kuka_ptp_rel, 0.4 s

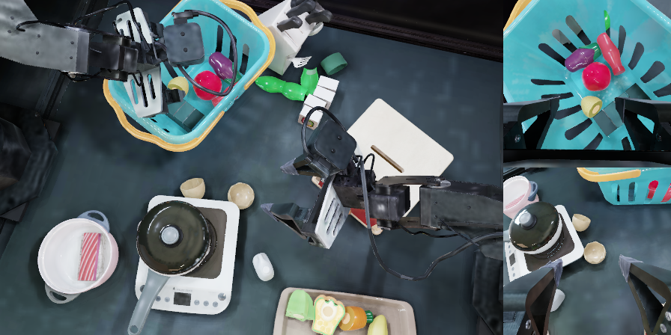R joints -8 -6 44 -41 -6 56, 42 -27 131, 4 82 -58, 94 -22 -24, 62. L joints 23 -11 43 32 36 -22, 197 178 109, 45 -27 -85, -85 -43 -31, 62. Camera -102 -25 706, 27 7 -96, 24 -97 0

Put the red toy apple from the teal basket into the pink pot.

R: PTP_REL {A1 -0.79, A2 -5.39, A3 2.76, A4 0.35, A5 -3.21, A6 -8.11}
L: PTP_REL {A1 4.48, A2 4.73, A3 -10.65, A4 -14.38, A5 10.07, A6 20.24}
